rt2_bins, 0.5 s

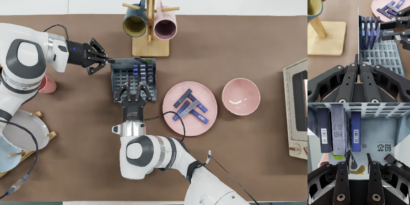R 615 70 117, 98 0 -20, 0 100 -1, 32. L 682 155 130, 1 -77 -63, -100 -1 0, 3. Camera 439 -1 854, 12 0 -99, -1 -100 0

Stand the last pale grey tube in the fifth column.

0 102 99 141 160 189 111 165 128 128 128 128 128 128 255
